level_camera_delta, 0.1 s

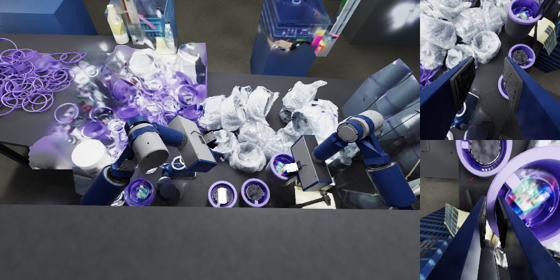R 311 685 254, -9 100 -1, -5 1 100, 11. L 39 574 304, 56 78 26, 42 -1 -91, 33. Base. Head 0 60. Camera 876, 3 86 51, 100 -3 0

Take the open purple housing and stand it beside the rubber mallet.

R515505496499502498489 L500500500500500500499 B500500500 E500500
